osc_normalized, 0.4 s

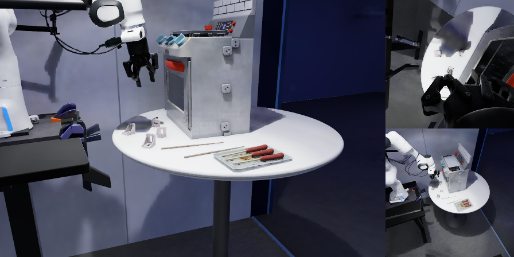R 465 24 198, 20 7 -98, 93 30 21, 62. Camera 134 -1094 367, 41 86 -29, 90 -43 0

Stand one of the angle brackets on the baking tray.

[0.015, -0.177, -0.229, 0.052, -0.004, -0.298, -0.43]
